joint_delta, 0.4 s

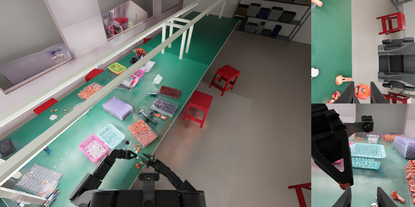R joints -9 16 44 -92 -14 17 -11, 356 74 97, 50 86 13, 86 -51 5, 27. L joints 13 -38 -28 101 93 -1 -63, 358 129 93, 9 -86 -50, -34 -50 80, 17. Camera -76 -22 1215, 66 -1 -75, 1 -100 1

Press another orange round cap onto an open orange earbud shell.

R495452507552490504464501 L489521557426628496488496
